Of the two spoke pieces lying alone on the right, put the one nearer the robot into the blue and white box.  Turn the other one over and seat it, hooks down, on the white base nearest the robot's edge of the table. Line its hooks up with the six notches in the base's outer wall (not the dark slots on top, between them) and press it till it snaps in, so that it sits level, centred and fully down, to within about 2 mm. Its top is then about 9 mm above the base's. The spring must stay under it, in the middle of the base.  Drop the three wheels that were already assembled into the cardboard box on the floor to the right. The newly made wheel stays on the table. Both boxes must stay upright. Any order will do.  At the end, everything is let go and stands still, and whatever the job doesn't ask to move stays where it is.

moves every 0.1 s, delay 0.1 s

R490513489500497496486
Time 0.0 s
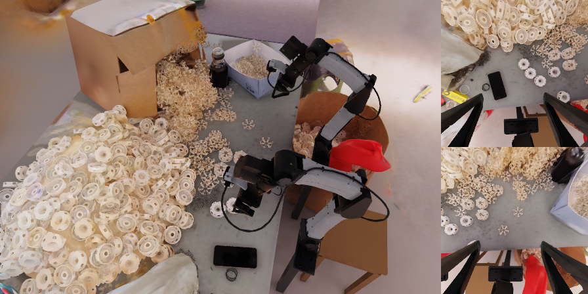C552 R554716502451586516533501594098 L515714374456589515534501594098

R480527479499493492486
R466545465499489487492
R458555461499489484500
R453560459500489483500
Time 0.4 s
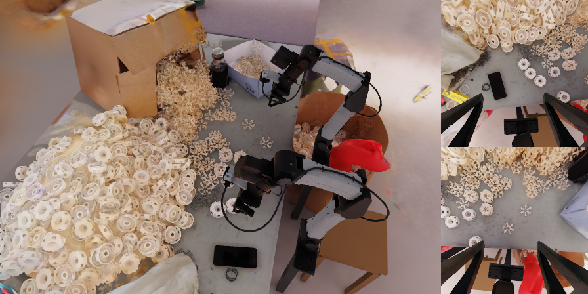C552 R547728490461592508519500598085 L515714374456589515534501594098

R452559460501490484500
R452559460501490484500
R453559459501490484500
R453556459500489485500
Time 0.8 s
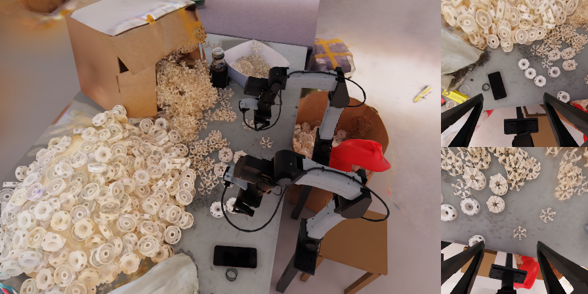C552 R533751474482598502502499600085 L515714374456589515534501594098

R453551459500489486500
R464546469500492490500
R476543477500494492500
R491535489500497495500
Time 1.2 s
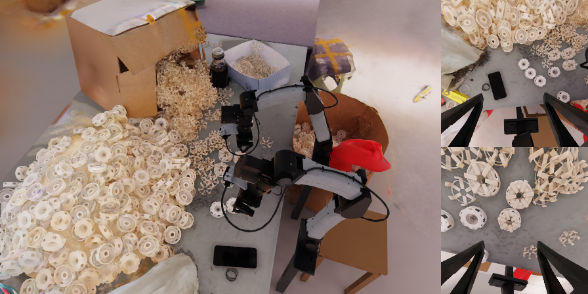C552 R521767462493600501490499600085 L515714374456589515534501594098

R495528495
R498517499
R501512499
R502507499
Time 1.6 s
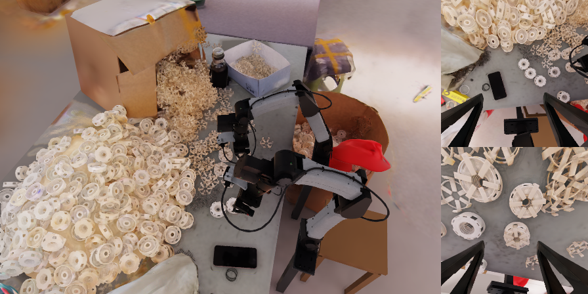C552 R519774461494600501489499599085 L515714374456589515534501594098

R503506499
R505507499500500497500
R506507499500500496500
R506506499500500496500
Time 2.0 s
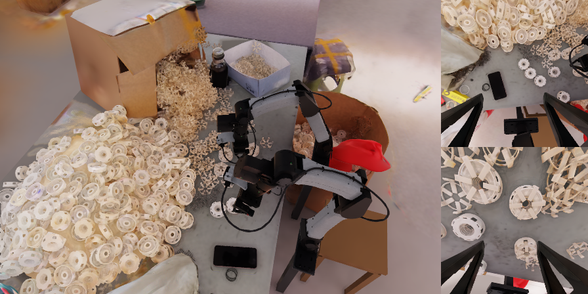C552 R518775461494600501489499599085 L515714374456589515534501594098

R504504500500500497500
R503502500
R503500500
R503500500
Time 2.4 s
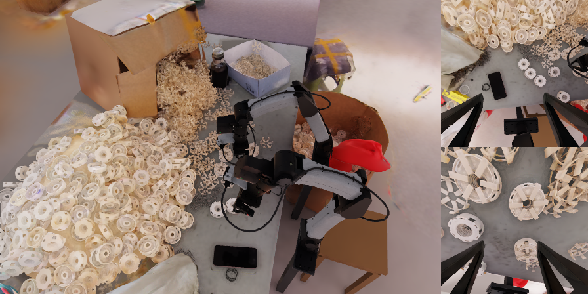C552 R518776461495600501489499599085 L515714374456589515534501594098

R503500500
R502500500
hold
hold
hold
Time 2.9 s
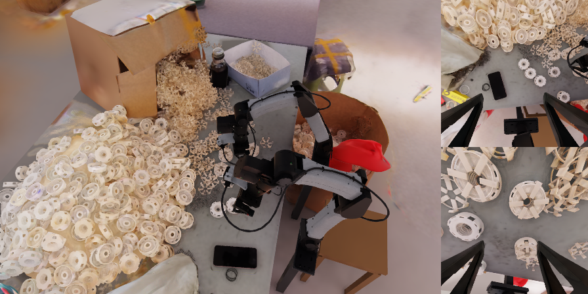C552 R519776461496600501489499599085 L515714374456589515534501594098

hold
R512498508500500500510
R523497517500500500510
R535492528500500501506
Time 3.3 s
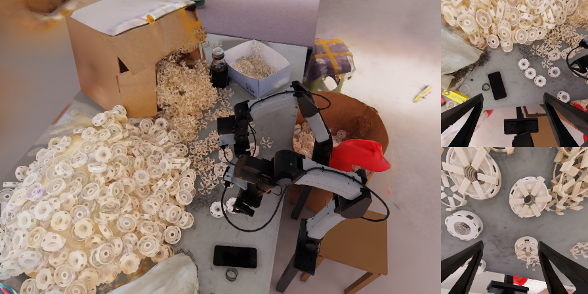C552 R524779462502600501489499599094 L515714374456589515534501594098

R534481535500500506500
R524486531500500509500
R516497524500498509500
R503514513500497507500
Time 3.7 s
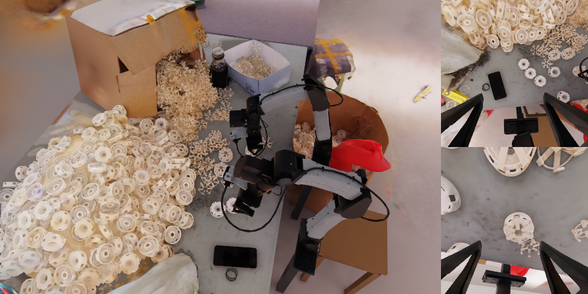C552 R537777471501600501492500600094 L515714374456589515534501594098

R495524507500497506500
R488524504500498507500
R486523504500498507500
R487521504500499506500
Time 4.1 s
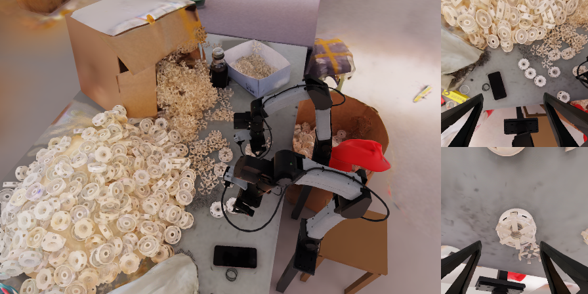C552 R539784472501600500490500599094 L515714374456589515534501594098

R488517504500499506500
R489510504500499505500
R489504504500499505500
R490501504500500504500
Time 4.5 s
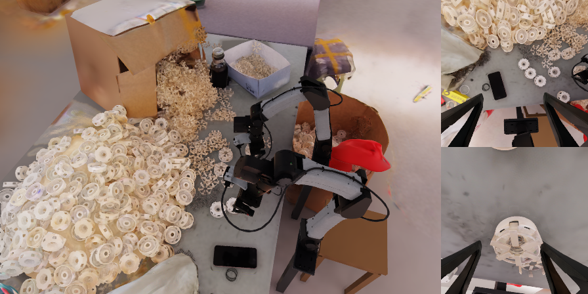C552 R538789472499600500489499599094 L515714374456589515534501594098

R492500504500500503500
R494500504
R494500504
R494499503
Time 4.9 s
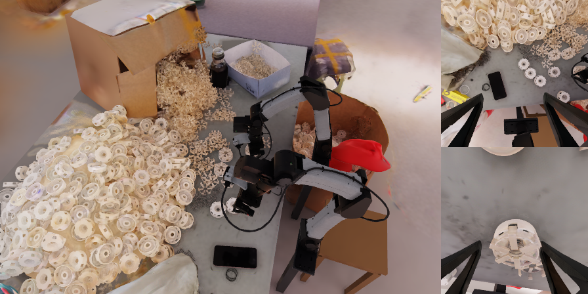C552 R537790472498600501489499599094 L515714374456589515534501594098

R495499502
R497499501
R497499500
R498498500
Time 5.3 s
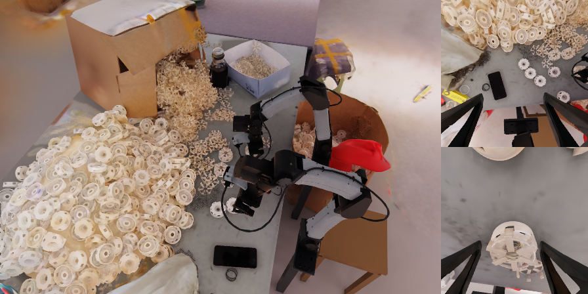C552 R537790473497600501489499599094 L515714374456589515534501594098

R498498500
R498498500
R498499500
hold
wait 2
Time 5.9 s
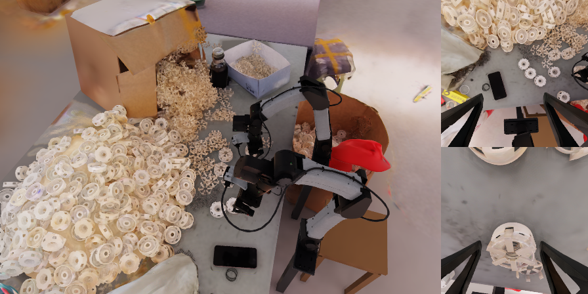C552 R536790473496600501489499599094 L515714374456589515534501594098

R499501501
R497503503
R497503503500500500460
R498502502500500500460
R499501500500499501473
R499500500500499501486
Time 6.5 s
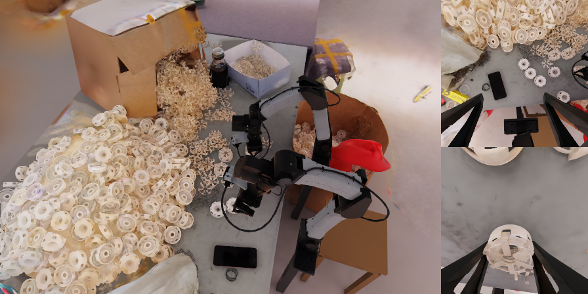C552 R535790474497600501489499599065 L515714374456589515534501594098

R499500500500500501486
R499500499500500501486
R500483499
R500465500
R509445510500505501490
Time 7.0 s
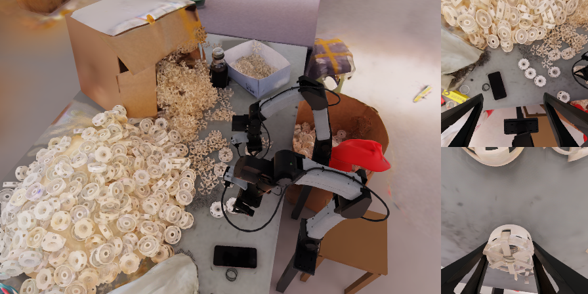C552 R535789474497600500489499599065 L515714374456589515534501594098

R522431521500509501490
R544445539500518499490
R560466551500525497490
R569488556499528495490
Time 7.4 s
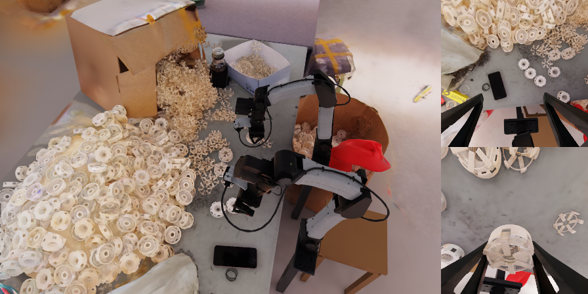C552 R540770486490599502505498600065 L515714374456589515534501594098

R572499555498529493490
R567500553498529495490
R563498553499529498490
R563500551500529499490
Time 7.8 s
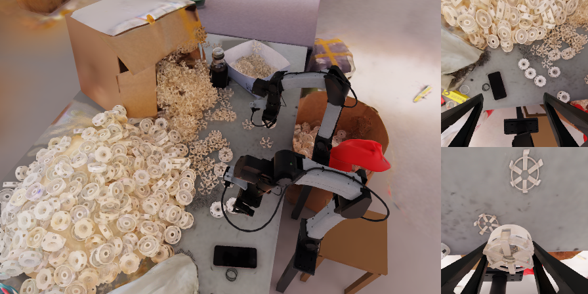C552 R561771508496600503540499591065 L515714374456589515534501594098

R564502548500529499490
R564507545499528499490
R563510545500528499490
R563514545500527500490
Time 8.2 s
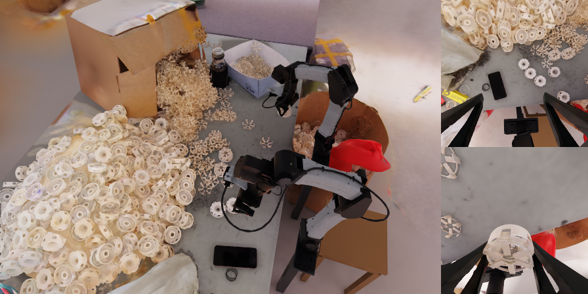C552 R580772524497600504568499574065 L515714374456589515534501594098

R562519544500526499490
R562523543499526499490
R561522543500525500490
R561521545502524500490
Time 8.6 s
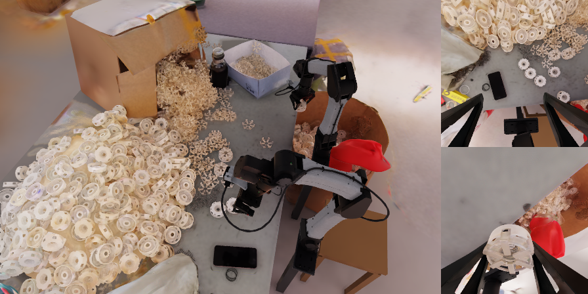C552 R605779540499600501590500543065 L515714374456589515534501594098

R562521547504524500490
R563523545503523500490
R563525543503523499490
R558524538502522499490
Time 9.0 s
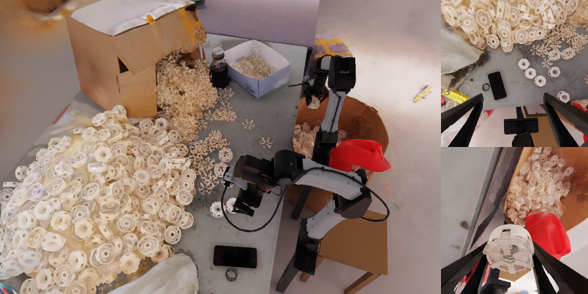C552 R625787553500600502598500519065 L515714374456589515534501594098

R552523533502521499490
R538516524502516499490
R527512517501513499490
R512505509501508499490
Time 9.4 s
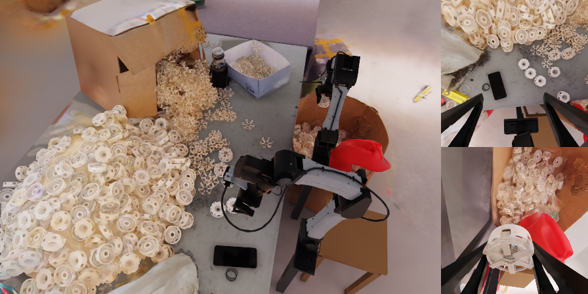C552 R643795563501600504600499498065 L515714374456589515534501594098

R505501505500505500490
R500500501500503500490
hold
R498500500
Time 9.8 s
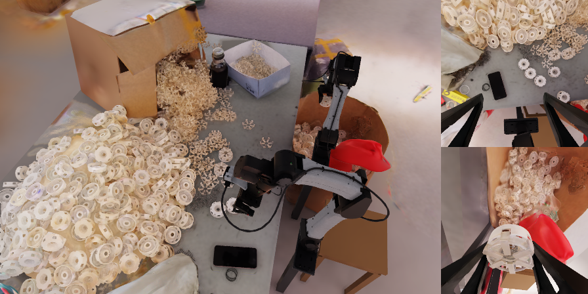C552 R645795565501600505600499496065 L515714374456589515534501594098

R498501499
hold
R499500499499501500521
R499500499499501500521
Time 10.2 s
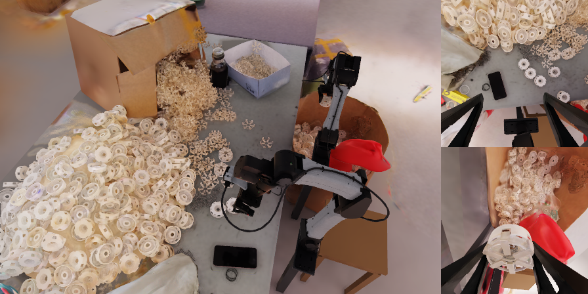C552 R645795565501600505600499494068 L515714374456589515534501594098

R500500499499500500516
hold
hold
hold
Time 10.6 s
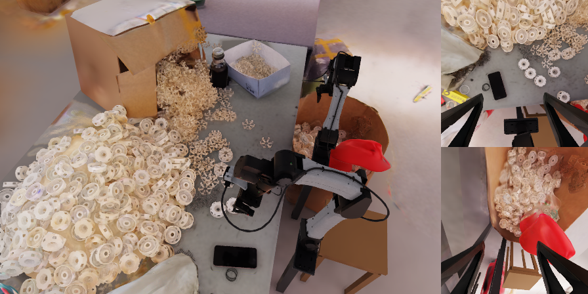C552 R645795565501600504600499493084 L515714374456589515534501594098

R484493491499490500500
R468486483500481500500
R446476470500469500500
R433464463502460499500
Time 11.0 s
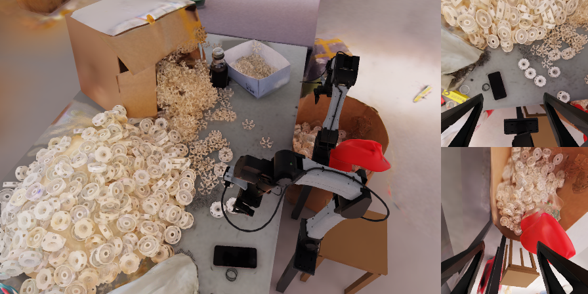C552 R639795562500600502600500502084 L515714374456589515534501594098

R429458461504455500500
R429461459503453500500
R431468454501453500500
R432473450499453499500
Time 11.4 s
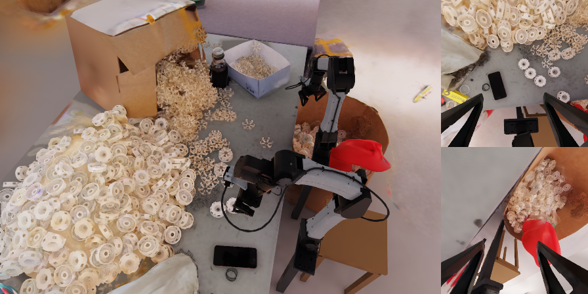C552 R614783551498600505589499546084 L515714374456589515534501594098

R433476447499453499493
R435478446499453499493
R436480444499454499500
R437483444499454499500
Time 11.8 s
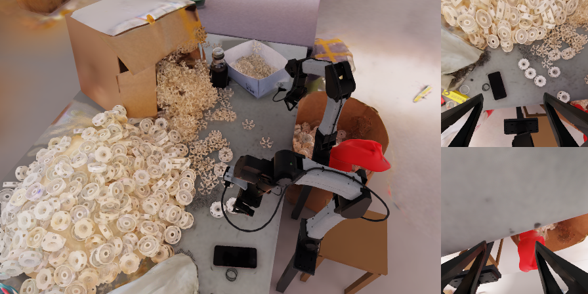C552 R585774533496600504549499587078 L515714374456589515534501594098

R438485444499455499500
R438484446500455499500
R436484449501456500500
R435487450501456500500
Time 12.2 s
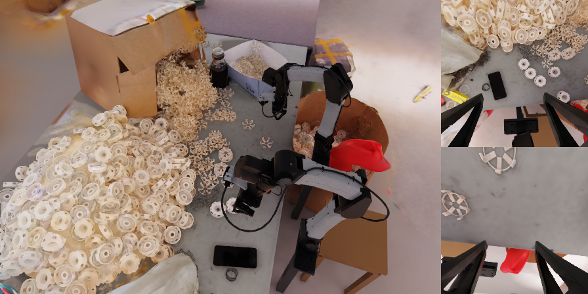C552 R565771516495600501507499600078 L515714374456589515534501594098

R437494449500456499500
R439496448500456499500
R439496448500455499500
R438496448500455499500
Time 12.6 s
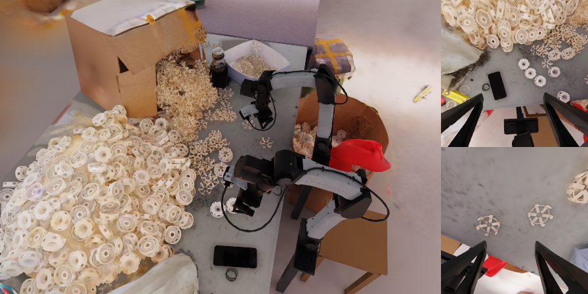C552 R542768497495600499460499592078 L515714374456589515534501594098

R438496448500454499500
R439497448500454499500
R442497448500454498500
R444497449501454497500
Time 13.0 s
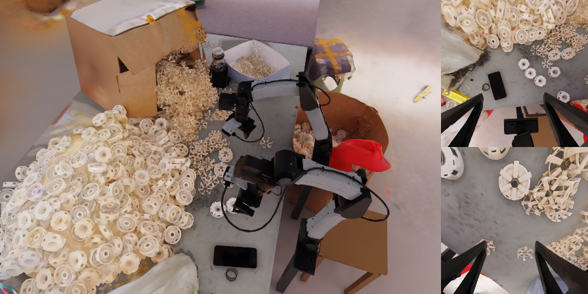C552 R518768479494600497423497564078 L515714374456589515534501594098

R460508460501462496500
R476518471501469495500
R498526487501480493500
R503526497501489495500
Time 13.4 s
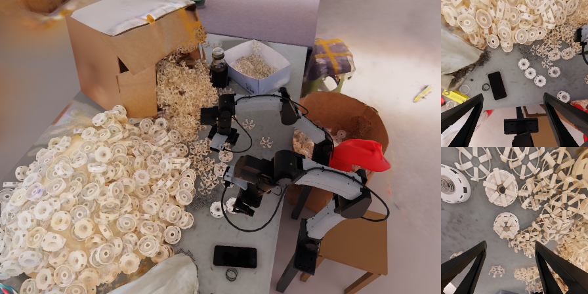C552 R501771464495600495405497531078 L515714374456589515534501594098

R505516502501494497500
R502509502500496499500
R498502502500497501500
R499501502
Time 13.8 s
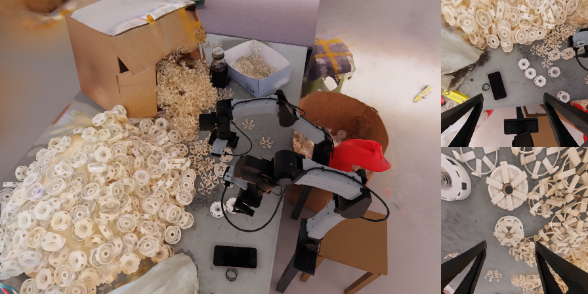C552 R503776464500600496403501526078 L515714374456589515534501594098

hold
hold
hold
hold
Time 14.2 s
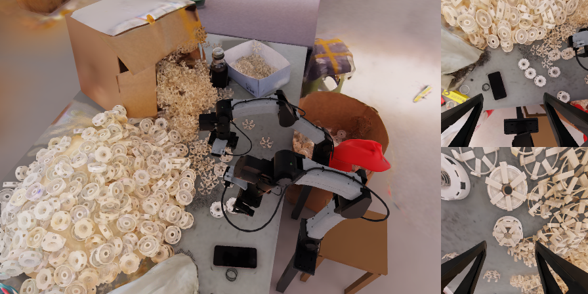C552 R503776464499600496403501524078 L515714374456589515534501594098

hold
hold
R500498500
R500497500
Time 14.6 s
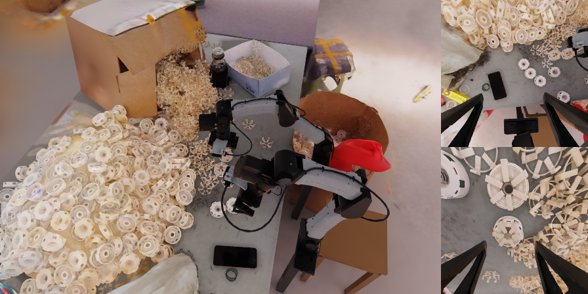C552 R503777464500600496403501524078 L515714374456589515534501594098

R500497500
R500498500
R504498503
R509498506
R508496505
R502491503500500503500
R495489501500500505500
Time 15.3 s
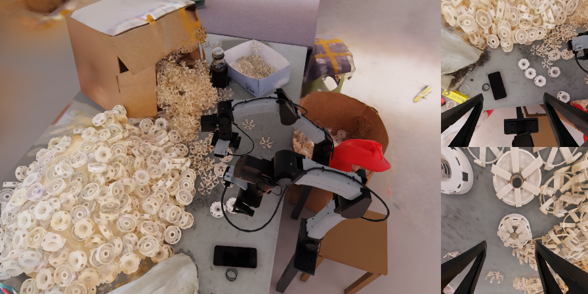C552 R506779466502600496403503524078 L515714374456589515534501594098

R497491499500499504500
R498493499
R499494500
R498494500
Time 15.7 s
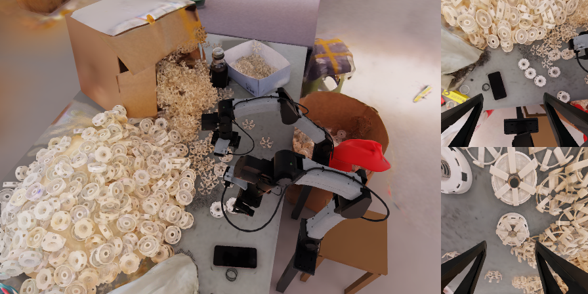C552 R505778466500600496403501524078 L515714374456589515534501594098

R499495500
R500498499
hold
hold
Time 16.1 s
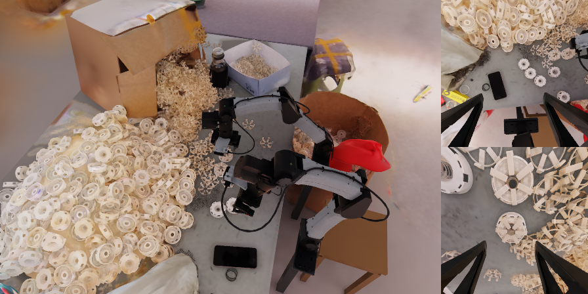C552 R505776466499600496403500524078 L515714374456589515534501594098

hold
R500512500500497500507
R500524500500495500507
R499532500500493500500
R496534500500492501500
R493527500500494502500
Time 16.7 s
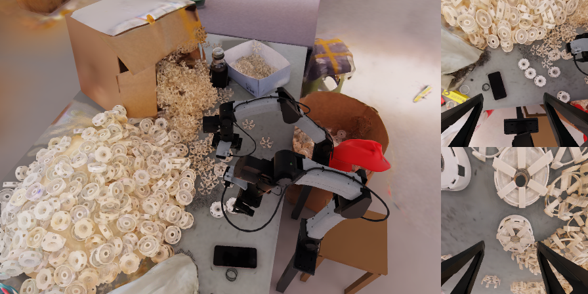C552 R507784466501600495402502518084 L515714374456589515534501594098

R493524500500496502500
R494517500
R496514500
R498511500
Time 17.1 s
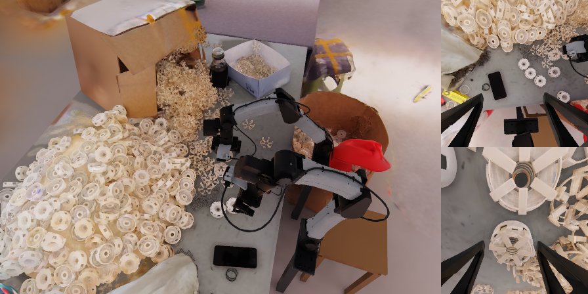C552 R506787466498600495401499515084 L515714374456589515534501594098

R500510500
R501511500
R501510500
R502510500
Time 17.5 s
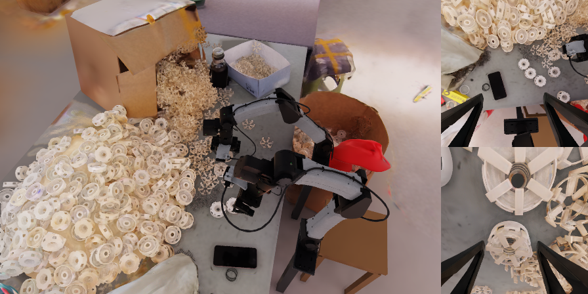C552 R505787466497600495401498515084 L515714374456589515534501594098

R502510500
R502509500
R501506500
R500502500
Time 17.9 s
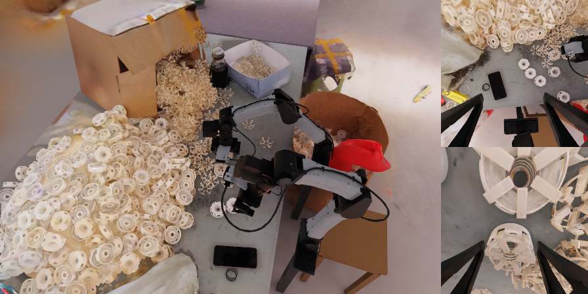C552 R505790466500600495401500515084 L515714374456589515534501594098

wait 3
R499501499
R499503499
R499503499500500500465
R500502500500500500465
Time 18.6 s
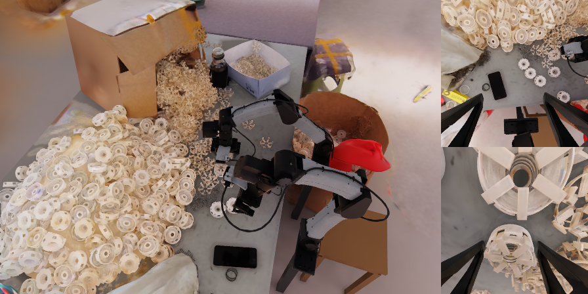C552 R505790466499600495401500515069 L515714374456589515534501594098

R500502500500500500481
R500502500500500500485
R500501500500500500485
R500501500500500500485
R500484500
R500466500
R512446509500506500490
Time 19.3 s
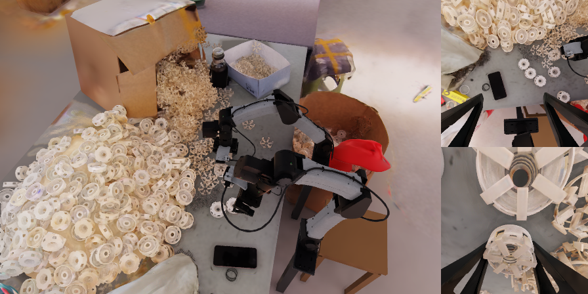C552 R505789466499600495401500515065 L515714374456589515534501594098

R525433518500511500490
R550445534500522498490
R565455547500531499490
R574470554500536500490
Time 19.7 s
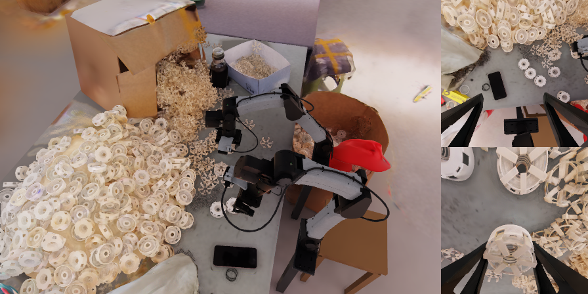C552 R515776474501600496404502529065 L515714374456589515534501594098

R567481554501538502490
R560486551501538505490
R556488550502537506490
R557487550502537506490
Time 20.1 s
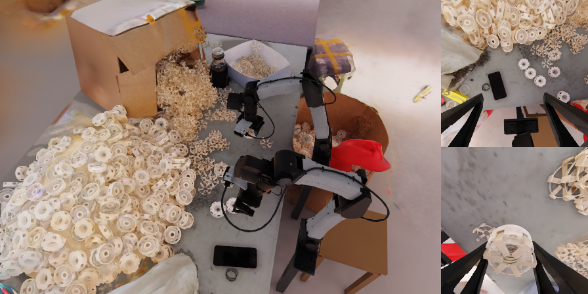C552 R537774490503600495420505559065 L515714374456589515534501594098

R557487551503537506490
R558490550503537505490
R560492549503536504490
R562496548503536504490
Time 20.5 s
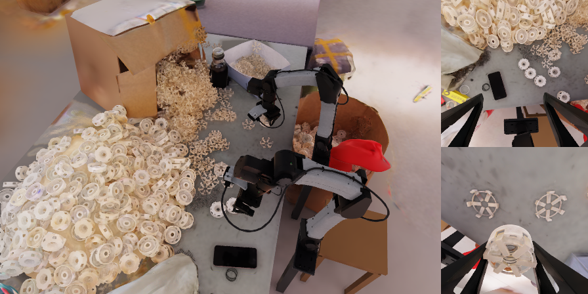C552 R557773507499600496449503586065 L515714374456589515534501594098

R563498547503536503490
R563500546503535503490
R562502546503534503490
R563505545503534502490
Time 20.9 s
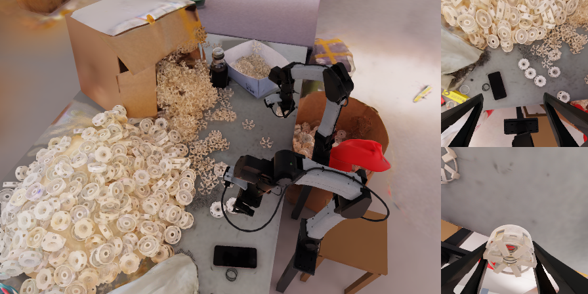C552 R579775524498600497487503599065 L515714374456589515534501594098

R564508544504533502490
R564513543503533501490
R564517542502532501490
R564519543502533501490
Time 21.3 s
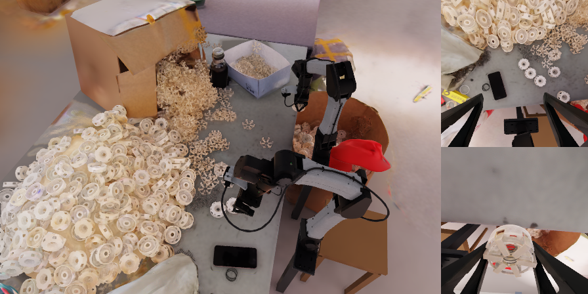C552 R602779538497600499525502597065 L515714374456589515534501594098

R563517547504533501490
R563516550506534500490
R564517549506534500490
R559517544505532499490
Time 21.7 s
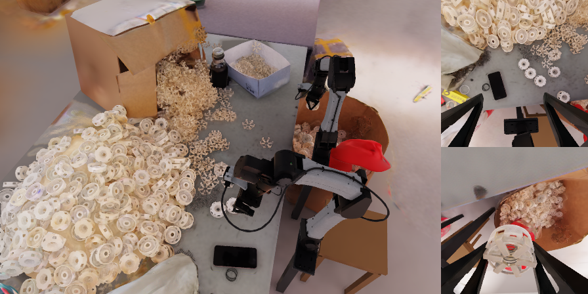C552 R627789552497600499561503579065 L515714374456589515534501594098

R554516539505529499490
R539510530504523499490
R528505523504517499490
R514498515504511500490
